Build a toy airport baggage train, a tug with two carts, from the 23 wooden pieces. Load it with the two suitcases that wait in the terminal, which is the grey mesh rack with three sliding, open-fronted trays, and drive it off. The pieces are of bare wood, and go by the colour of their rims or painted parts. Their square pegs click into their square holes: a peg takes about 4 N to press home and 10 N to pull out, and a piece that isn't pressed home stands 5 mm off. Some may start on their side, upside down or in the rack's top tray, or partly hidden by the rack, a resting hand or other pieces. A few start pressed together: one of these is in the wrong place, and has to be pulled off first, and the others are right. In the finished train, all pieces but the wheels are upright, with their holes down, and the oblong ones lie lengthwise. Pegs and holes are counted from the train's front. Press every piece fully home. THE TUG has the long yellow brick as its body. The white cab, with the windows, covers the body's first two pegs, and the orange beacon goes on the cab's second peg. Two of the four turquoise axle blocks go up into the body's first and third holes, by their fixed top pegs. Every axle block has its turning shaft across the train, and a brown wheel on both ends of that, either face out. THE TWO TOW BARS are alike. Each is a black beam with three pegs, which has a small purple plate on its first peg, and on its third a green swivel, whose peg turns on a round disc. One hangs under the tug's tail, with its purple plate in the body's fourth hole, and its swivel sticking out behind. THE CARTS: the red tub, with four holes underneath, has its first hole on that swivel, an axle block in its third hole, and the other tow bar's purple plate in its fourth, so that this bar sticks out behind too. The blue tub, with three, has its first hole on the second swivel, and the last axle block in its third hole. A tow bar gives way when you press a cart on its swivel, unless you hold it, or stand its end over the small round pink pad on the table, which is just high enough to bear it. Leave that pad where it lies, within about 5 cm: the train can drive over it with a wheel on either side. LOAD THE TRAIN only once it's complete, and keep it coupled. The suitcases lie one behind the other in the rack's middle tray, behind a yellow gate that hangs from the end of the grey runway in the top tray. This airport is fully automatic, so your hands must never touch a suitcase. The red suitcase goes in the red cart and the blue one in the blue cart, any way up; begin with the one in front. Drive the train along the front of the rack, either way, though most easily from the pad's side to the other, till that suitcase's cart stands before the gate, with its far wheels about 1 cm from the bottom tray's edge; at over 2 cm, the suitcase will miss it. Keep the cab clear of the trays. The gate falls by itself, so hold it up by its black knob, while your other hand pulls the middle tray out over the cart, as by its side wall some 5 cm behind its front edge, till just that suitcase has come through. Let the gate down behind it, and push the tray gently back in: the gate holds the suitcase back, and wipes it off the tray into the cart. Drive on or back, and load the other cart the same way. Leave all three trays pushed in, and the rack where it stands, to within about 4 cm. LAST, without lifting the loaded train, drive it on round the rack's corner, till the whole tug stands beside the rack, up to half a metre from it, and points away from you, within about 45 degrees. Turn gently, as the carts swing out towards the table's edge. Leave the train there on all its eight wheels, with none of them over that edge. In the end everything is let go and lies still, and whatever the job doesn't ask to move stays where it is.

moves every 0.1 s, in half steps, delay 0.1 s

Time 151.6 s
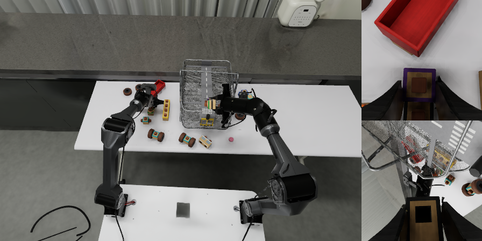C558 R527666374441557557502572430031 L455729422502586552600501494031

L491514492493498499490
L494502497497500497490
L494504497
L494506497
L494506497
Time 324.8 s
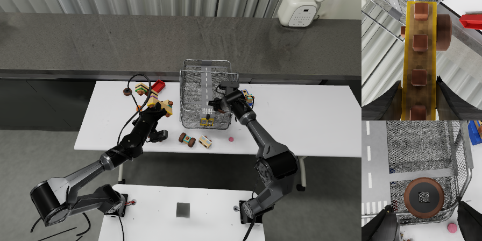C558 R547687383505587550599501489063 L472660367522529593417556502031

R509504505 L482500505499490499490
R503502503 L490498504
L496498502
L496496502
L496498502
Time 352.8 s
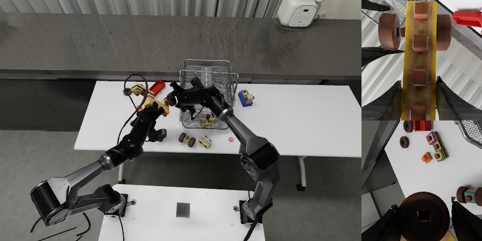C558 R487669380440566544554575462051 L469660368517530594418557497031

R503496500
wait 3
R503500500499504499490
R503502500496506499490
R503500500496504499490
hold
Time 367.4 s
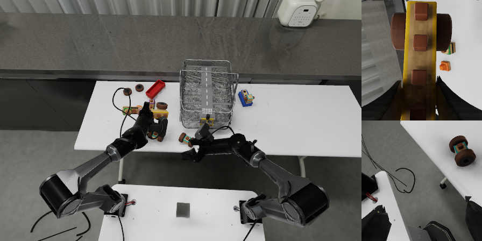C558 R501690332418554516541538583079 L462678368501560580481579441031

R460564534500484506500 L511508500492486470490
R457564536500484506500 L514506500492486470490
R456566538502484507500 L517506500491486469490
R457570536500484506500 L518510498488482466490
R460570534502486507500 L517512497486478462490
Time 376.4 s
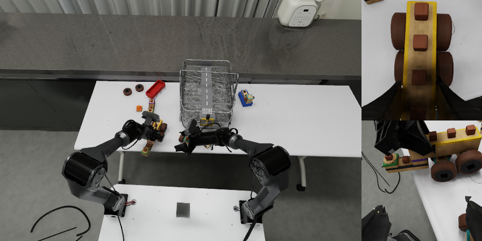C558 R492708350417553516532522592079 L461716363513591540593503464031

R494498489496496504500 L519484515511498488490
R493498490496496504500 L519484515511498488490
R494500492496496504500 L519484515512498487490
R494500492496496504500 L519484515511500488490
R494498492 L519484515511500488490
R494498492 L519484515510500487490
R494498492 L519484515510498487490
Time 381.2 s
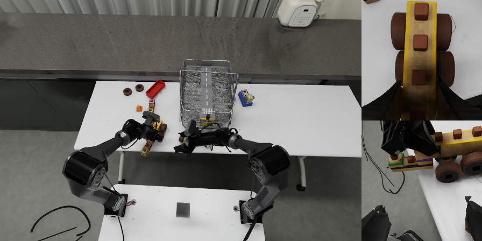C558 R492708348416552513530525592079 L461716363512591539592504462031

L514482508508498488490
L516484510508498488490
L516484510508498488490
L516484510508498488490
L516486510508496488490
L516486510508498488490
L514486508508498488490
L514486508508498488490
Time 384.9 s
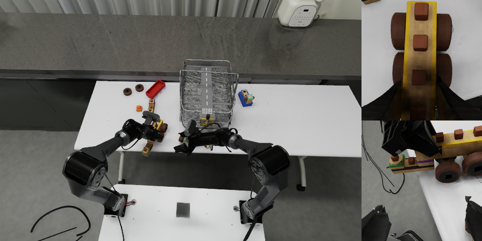C558 R491708348416552513530525592079 L462716363514591539593502463031

L507488507507500496490
L507486507507500496490
L509486508507500496490
L507486507507500496490
L507486507507500496490
L509486508507500493490
L509486508506500494490
L507486507507500496490
L509486508507500496490
L509486508507500496490
L509486508507500493490
L507486507507500493490
L507486507507500496490
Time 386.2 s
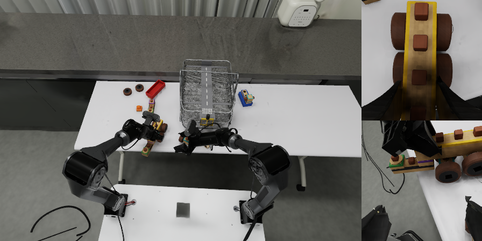C558 R491708348416552513530525592079 L462716363514591539593502463031

L510486507506500494490
L509486508507500493490
L507486507507500493490
L509486508507500496490
L509486508506498494490
L507486507507498493490
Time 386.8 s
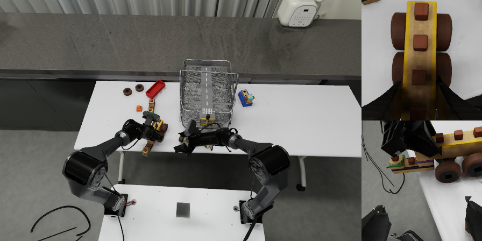C558 R491708348416552513530525592079 L462716363514591539593502462031

L507486507507498493490
L509486508507500496490
L509486508507500496490
L507486507507498496490
L507486507507498493490
L506486508507498493490
L507486507507500496490
L509486508507500496490
L509486508507500496490
L507486507506500494490
L507486507506500494490
L507486507507500496490
L509486508507500496490
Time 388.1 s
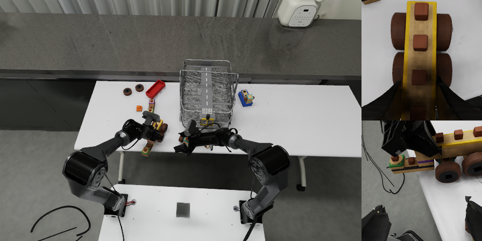C558 R491708348416552513530525592079 L462716363514591539593502463031

L509486508507500493490
L507486507507498493490
L507486507507500496490
L509486508506500494490
L509486508507500496490
L507480504507500496490
L508474500507500493490
L508472500506500494490
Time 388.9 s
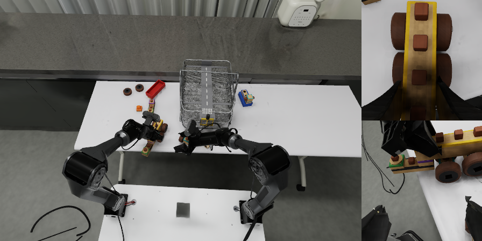C558 R491708348416552513530525592079 L462715363514591540593502463031

L507474501506500494490
L507484504504500496490
L510488507506500494490
L512492508506500494490
L510494510506500494490
L510496510506500494490
L510498510506500494490
L510498510506500494490
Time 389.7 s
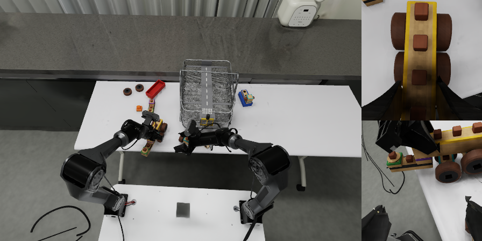C558 R491708348416552513530525592079 L462714363514591540593502463031

L510500507506500494490
L510500507504498496490
L510500507504498496490
L510498507504500496490
L510496507504500496490
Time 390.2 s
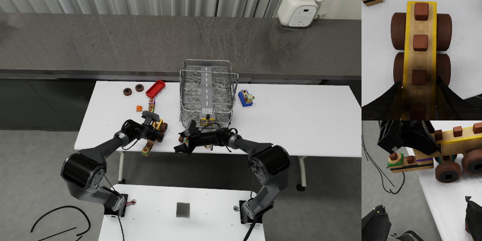C558 R491708348416552513530525592079 L462714363514590540593501464031

L510496507504502496490
L510496507504502496490
L510496507506502497490
L509496508504500496490
L510496507504500496490
L510496507504500496490
L509496508504500496490
L510496507504500496490
L510496507504500496490
L509496508504500496490
L509496508504500496490
L510496507504500496490
L510496507506500494490
L509496508504500496490
L509494508504500496490
L509494508504500496490
L510496507504500496490
L510496507504500496490
L509494508504500496490
L509494508504500496490
L510496507504500496490
L511496505507500493490
L513496504510500493490
L511496505510500493490
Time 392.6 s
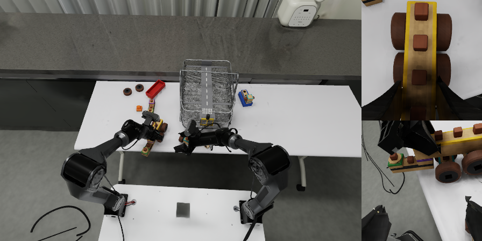C558 R491708348416552513530525592079 L462715363514590540593502463031

L509494508507500493490
L510490512507500493490
L510490515508500494490
L513490515508500494490
L513490518507498493490
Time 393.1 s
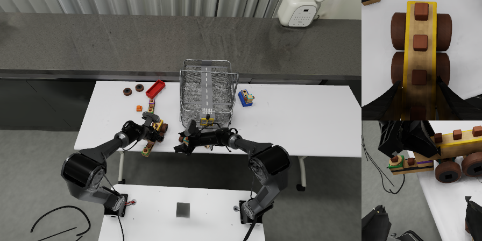C558 R491708348416552513530525592079 L462716363515590541593501463031

L512492517506500494490
L512492517506500494490
L512492514506500494490
L510492512507498493490
L510492512507498493490
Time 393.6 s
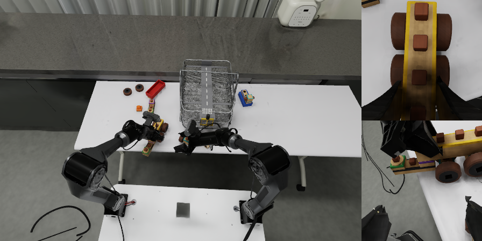C558 R491708348416552513530525592080 L463716364515590541593501462031

L510492512506498494490
L510492510506498494490
L510492510506498494490
L509492511506498494490
L509492511506498494490
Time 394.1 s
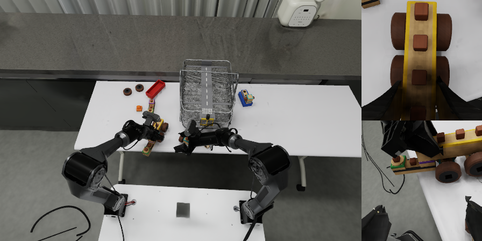C558 R491708348416552513530525592080 L463716364516590541593501463031

L509492511506500494490
L509492511506500494490
L509492511506500494490
L510492510506498494490
L510492510506498494490
L509492511506498494490
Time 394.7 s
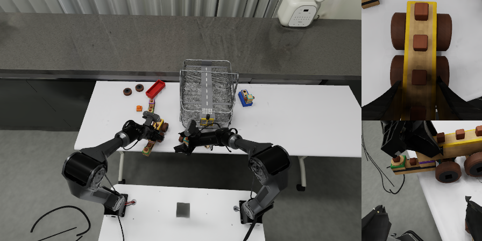C558 R491708348416552513530525592080 L463716364516590541593501462031

L509492511506498494490
L509492511506498494490
L509492511506500494490
L509492511507500496490
L509492511506500494490
L509492511506498494490
L509492511507500496490
L510492510506498494490
L509492511506498494490
L509492511506498494490
L509492511506500494490
L509490511507500496490
L510490512508498494490
L510490515508498494490
L509490517508498494490
L509490517508500494490
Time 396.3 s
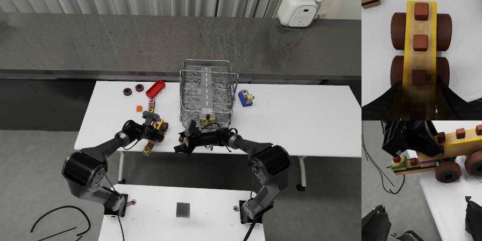C558 R491708348416552513530525592080 L463715364516590542593501463031

L510492518507500496490
L512492517507500496490
L512490517507500496490
L510490515507500493490
L510490515507500493490
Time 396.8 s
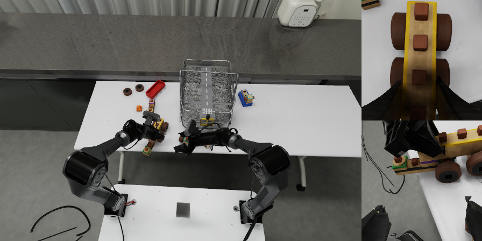C558 R491708348416552513530525592080 L463716365516589542593501463031

L510490515507500496490
L510490515507498496490
L512490514507498496490
L510490512507500493490
L509490511506500494490
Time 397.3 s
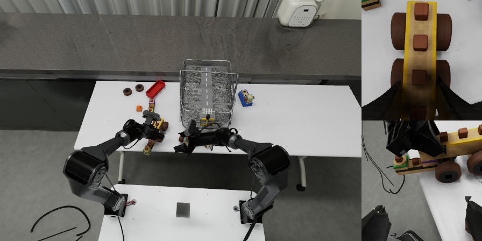C558 R491708348416552513530525592080 L463716365515589542593501464031

L510490512507500496490
L510490512506500494490
L510490512506500494490
L509490511506500494490
L509490511506500494490
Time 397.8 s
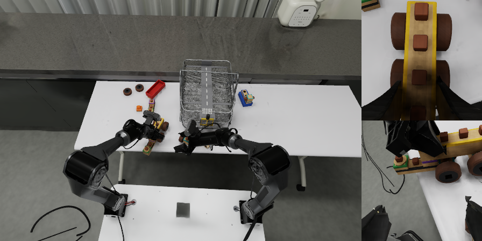C558 R491708348416552513530525592080 L463716365516589542593501463031

L509490511506498494490
L509490511506498494490
L509490511506498494490
L509490511506498494490
L509490511506498494490
L509490511506498494490
L509490511506498494490
L509490511506498494490
L509490511506498494490
L509492508506498494490
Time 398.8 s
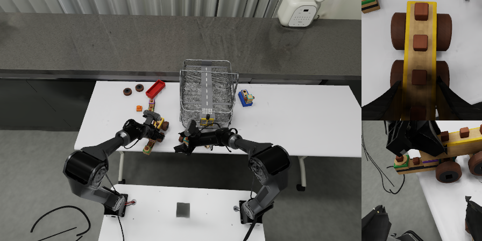C558 R491708348416552513530525592080 L463715366516589543593501462031

L506496506
hold
hold
hold
hold
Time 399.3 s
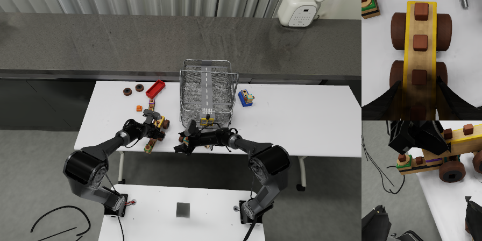C558 R491708348416552513530525592080 L464714367518588545593500463031

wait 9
L497498497497502503490
L493498496494504506490
L494498492494504506490
L495498487496504504490
L494498486
L494496483
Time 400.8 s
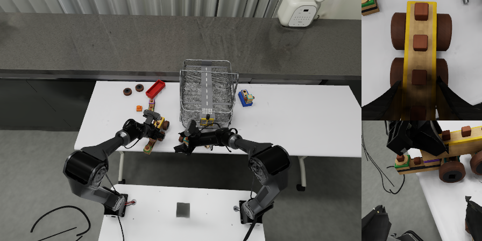C558 R491708348416552513530525592080 L464715366517589543593500462031

L494498483
L494498486
L494498489
L494498489
L494498489
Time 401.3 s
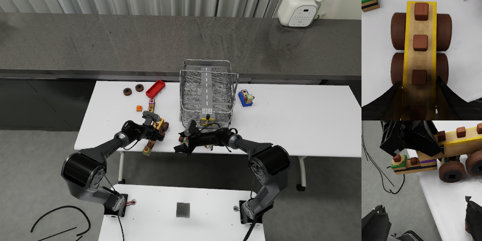C558 R491708348416552513530525592080 L463715364517589543592501462031

L494498489
L494498492
L496498493
L497498494
L497498494
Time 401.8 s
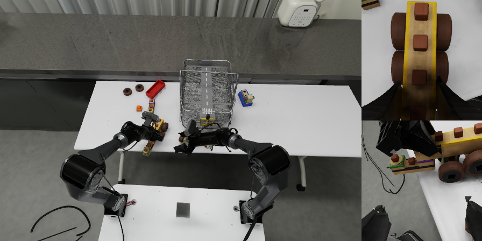C558 R491708348416552513530525592080 L462715363517589543592501462031

L497498494
L497498494
L497498494
L497500494
L497500494
L497500494
L497500494
L497500494
L497500494
L497500494
L497502494
L497502497
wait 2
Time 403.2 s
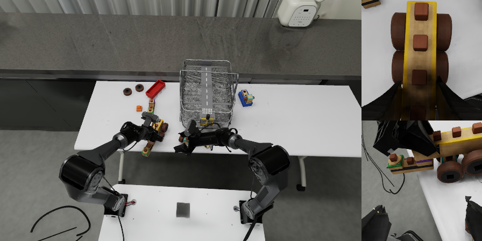C558 R491708348416552513530525592080 L462714362517589542592501462031

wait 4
L500500500
L500500497
hold
L498500496
L498500496
L498500496
hold
hold
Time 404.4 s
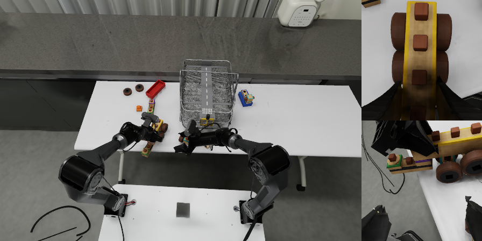C558 R491708348416552513530525592080 L462714362517589542592501462031

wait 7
L500500503
L499500507
L500500508
L502500513
L503502514
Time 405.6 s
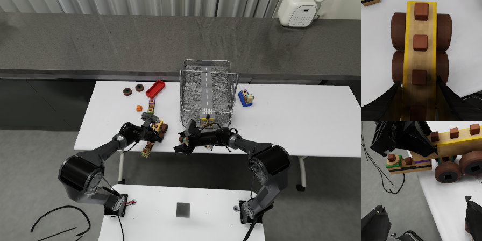C558 R491708348416552513530525592080 L462714362517589542592501461031

L505502515
L503506514
L503506514
L503506514
L503504514
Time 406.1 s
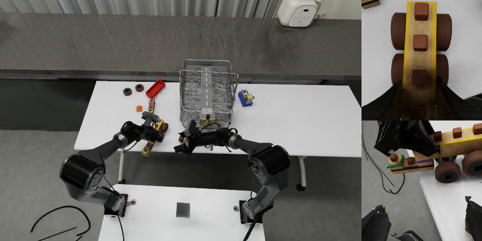C558 R491708348416552513530525592080 L462715363517589542592501461031

L502502513
L503502511
L502502510
L502502510
L502502510
L502502510
L503502508
L503502508
L502502510
L502502510
L502502510
L502502510
L502502510
L502502510
L502500507
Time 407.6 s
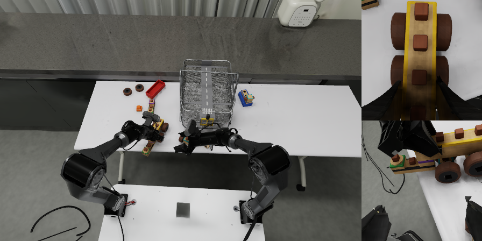C558 R491708348416552513530525592080 L463715363516589542592501461031

L502498507
L502498504
L502498504
hold
hold
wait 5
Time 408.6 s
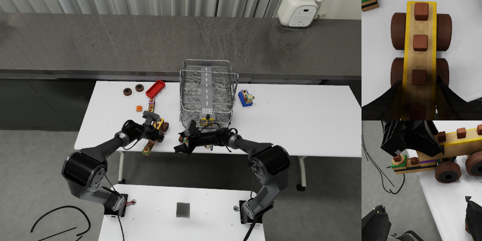C558 R491708348416552513530525592080 L463715364517589542592501461031

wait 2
L500502500
L500502503
hold
L500502503
L501502501
L501504501
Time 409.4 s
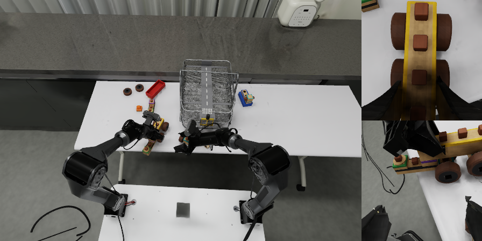C558 R491708348416552513530525592080 L463715365517589542592501461031

hold
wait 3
L501502499
L503504497
L503504497
L500504497
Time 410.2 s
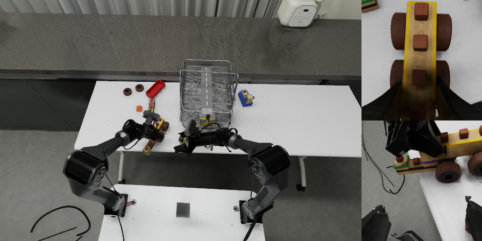C558 R491708348416552513530525592080 L463716365517589542592501462031

L500506497
L500508497
L498508496
L498508496
L500508494
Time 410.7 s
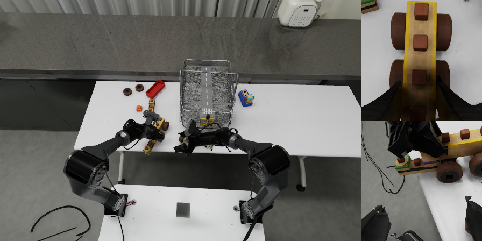C558 R491708348416552513530525592080 L463716366517589543592501462031

L498508493
L498508493
L498508493
L498508493
L498506493
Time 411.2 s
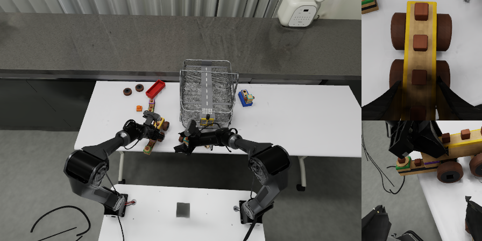C558 R491708348416552513530525592080 L463716366517589543593500462031

L498508493
L498508493
L498508493
L498506493
L498508493
L498506493
L498506493
L498508493
L498506493
L498506493
L498508493
L498506493
L498506493
L498506493
L498506493
L498506493
L498506493
L498506493
L498506493
L498506493
L498506493
L498506493
L497506494
L497506494
L497500497
L496494502500500500490
L496492502497500500490
L496490502496500502490
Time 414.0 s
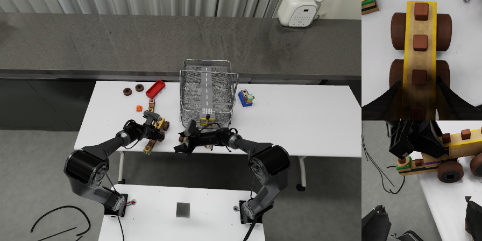C558 R491708348416552513530525592080 L464716366517588544592501462031

L496488502492500503490
L497488503489498503490
L500488506489498503490
L500490508490498502490
L500490508493498502490
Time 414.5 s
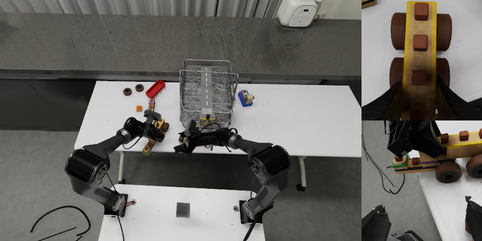C558 R491708348416552513530525592080 L463716365515591538592501461031

L500492508
L500492508
L500492508
L499492507
L499492507
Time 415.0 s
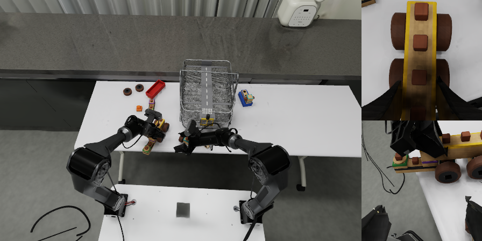C558 R491708348416552513530525592080 L464716365514592536592501461031

L499492507
L499492507
L499492507
L500492506
L500492506
L500494506
L500494506
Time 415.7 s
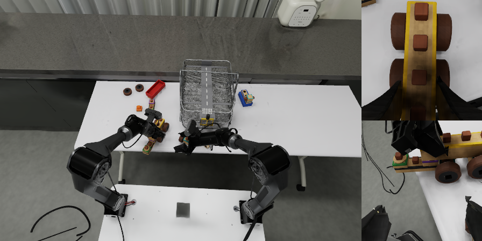C558 R491708348416552513530525592080 L464716366514593535592501461031

L500494503
L500494503
L500494503
L500494503
L500494503
L500494503
L500494503
L502494504
L500494503
L501496501
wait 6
L503496500
L506496500
L504498498
hold
L503500500
hold
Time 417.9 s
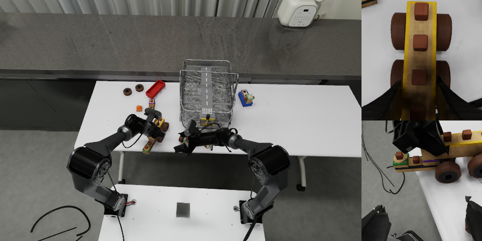C558 R491708348416552513530525592080 L464716366514593535592501462031

L503502500
hold
hold
L503504500
L503504500
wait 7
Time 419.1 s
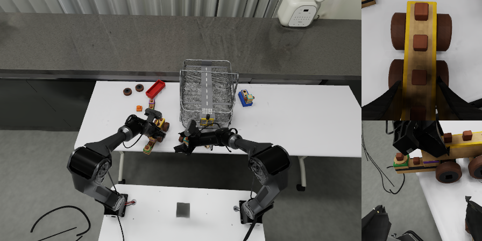C558 R491708348416552513530525592080 L464716366514592535592500462031

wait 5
L499498499
L497494497
L496492493504498498490
L494490489506498497490
L494490486511498494490
L495490485515500493490
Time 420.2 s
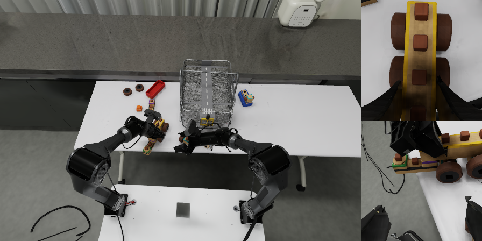C558 R491708348416552513530525592080 L463716365514592537593501463031

L494492486518500492490
L495494487521500492490
L498492493514500494490
L498492496514500494490
L500492494513500495490
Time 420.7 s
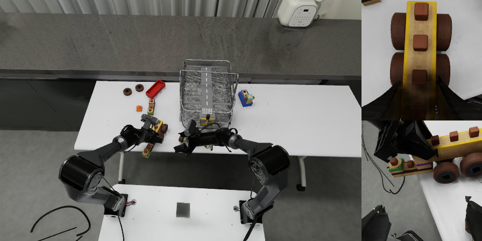C558 R491708348416552513530525592080 L462716361517588545593501463031

L500492494510500496490
L500492497507500496490
L499492499506500497490
L500492500
L500492500
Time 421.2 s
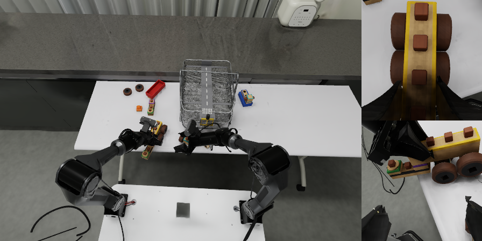C558 R491708348416552513530525592080 L461717360518586548593501463031

L500492500
L500492500
L500492500
L501492501
L503492503
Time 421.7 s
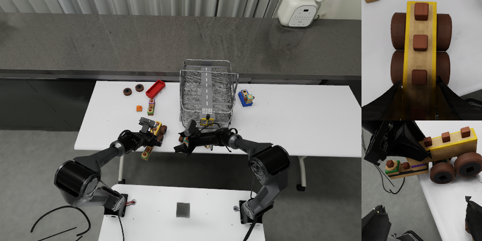C558 R491708348416552513530525592080 L461716359518586548593501463031

L503492503
L502492504
L503492506
L503492506
L503492506
L503492506
L503492506
L503492506
L503492506
L502494504
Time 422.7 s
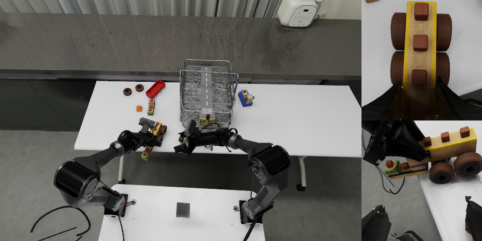C558 R491708348416552513530525592080 L461716358519585549593501463031

L502494504
L500496503
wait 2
L499498504497500500490
L497498506494500503490
L499498507492500503490
